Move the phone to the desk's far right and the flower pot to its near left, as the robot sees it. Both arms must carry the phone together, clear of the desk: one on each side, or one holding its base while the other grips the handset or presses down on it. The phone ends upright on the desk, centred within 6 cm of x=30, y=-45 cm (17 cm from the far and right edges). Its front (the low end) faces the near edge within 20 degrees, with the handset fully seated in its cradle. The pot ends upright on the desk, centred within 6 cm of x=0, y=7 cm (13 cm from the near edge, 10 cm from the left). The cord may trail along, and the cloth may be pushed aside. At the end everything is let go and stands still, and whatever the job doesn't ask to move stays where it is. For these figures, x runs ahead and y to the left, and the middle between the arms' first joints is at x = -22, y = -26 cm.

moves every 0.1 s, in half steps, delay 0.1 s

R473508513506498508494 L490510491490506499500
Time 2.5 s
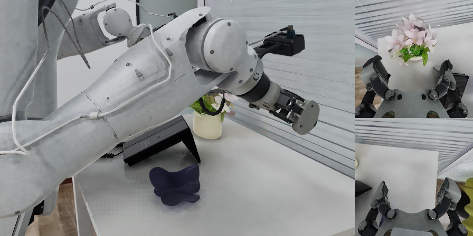C517 R556548406569557545554501416120e449542341 L507543514579558520523501403120e381528503

R444516527512494516495 L479518481482512499500
R415526539518490524491 L467528479476514497492
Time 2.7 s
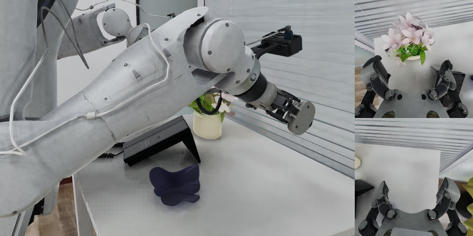C517 R551549409565559548555507417116e446542341 L506544511581558511518494402120e378528503

R403532546521490527493 L462532474471518498492
R396536548522490530489 L458540475469518499490
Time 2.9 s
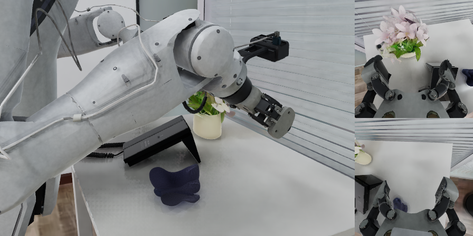C517 R541552414558560555557519420110e441542342 L502547507582557499510483402113e373527501

R393536549524490530492 L457540476468518496494
R393536549524490530488 L458542475467518498491
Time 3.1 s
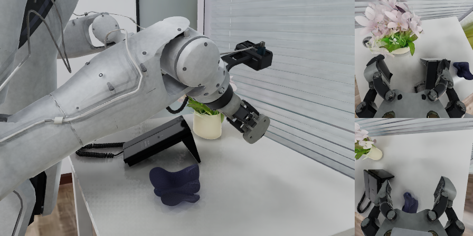C517 R530556419549561563557532424103e434541343 L498550503582555485502471404108e369525499

R393538549522488530492 L458544473469518499494
R394538552522488530488 L461544471470518497491
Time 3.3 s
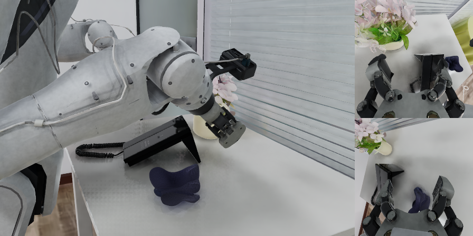C517 R520559424540560570556544430096e427539343 L494554500581551473494460409103e366524498

R396540552522490532491 L461546471467518498493
R396544554522490532487 L463548470469518499489
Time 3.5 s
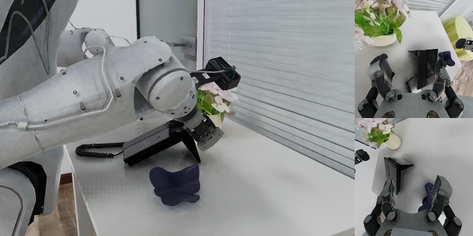C517 R509563430531557576554556436089e422537344 L490558496580546461487449415097e365524498

R398546555520490529491 L466550467471518500493
R409548552517490526487 L473552465473516500490
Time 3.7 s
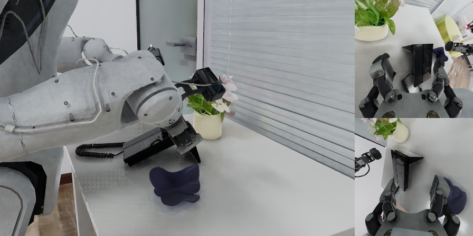C517 R502566434524555580551563441083e418536344 L488561493578542453482443420092e365524498

R418546548516492524491 L479552466475514499493
R444542541511496518489 L490544470484510499490
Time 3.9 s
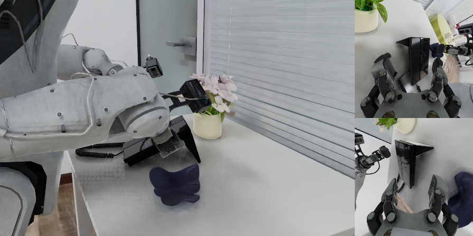C517 R491571441516550585546572449073e415534346 L484567489574535443476434429085e366525498

R462540536507496512493 L500542473489506501493
R483522520505498506500 L505522485494504500500
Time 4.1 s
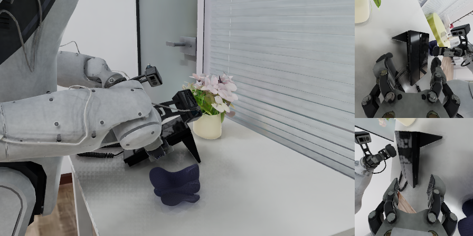C517 R487576444512549586543576451068e414534347 L484571486573533440474431432079e368526497

R496506507 L503508497
hold
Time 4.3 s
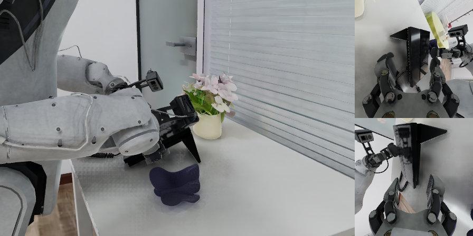C517 R486576445511548587543576452067e414534347 L484572485572532439474430433078e369526497

hold
hold
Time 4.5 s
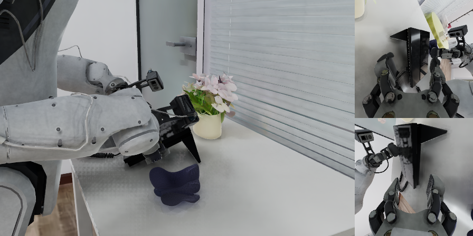C517 R486576445511548587543576452067e414534347 L484572485573532439474430433078e369526497

R503510518 L511510485
R505520533 L520520468
R503528547500496500490 L529526454500498500491
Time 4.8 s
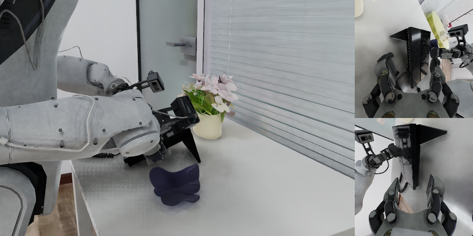C517 R487578448512548587543576452067e415535349 L486574483572532439474431433078e370528495

R503530551500496500490 L534528452501498498491
R503524547500498500489 L530520455499498498490
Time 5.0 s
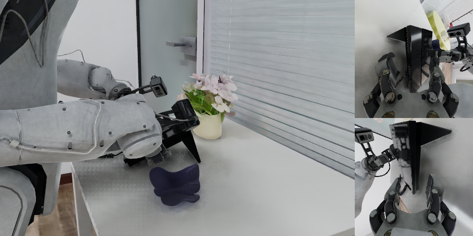C517 R487582453511548587543576452058e417537352 L489577478573533440475431432070e372530492

R502518540500498500494 L526516464498500499494
R501512532500500500493 L520512475498500499493
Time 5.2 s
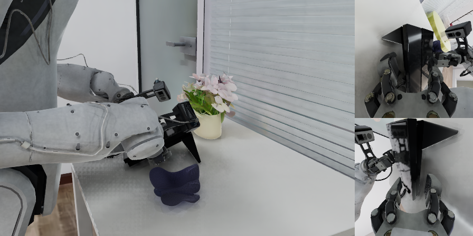C517 R488584457510548587544576452053e419538355 L491579474573532439474431432065e375532490

R501508525501500498495 L516508482
R498506514500500500478 L509504490500498500478e503500503
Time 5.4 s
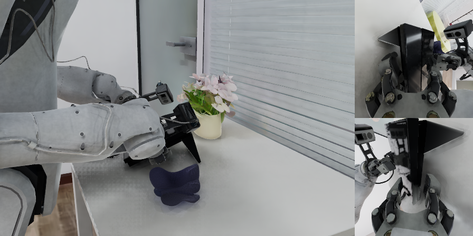C517 R488584460511548587544576452049e420538356 L493580472573532439474431433062e376532489

R499502504500500500480 L504500495500500500480e500498508
R500502500500500500487 L499498498500502500488
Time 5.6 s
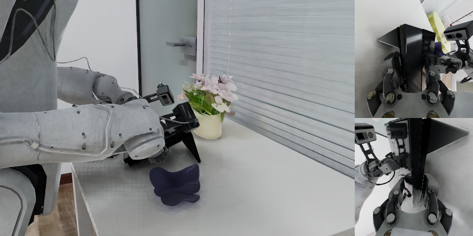C517 R488584461510548587544577453043e420538357 L494580472573532440475430433054e376532490

R500502500500500500487 L499498498500502500488
R500502500498500499487 L501498496500500500488
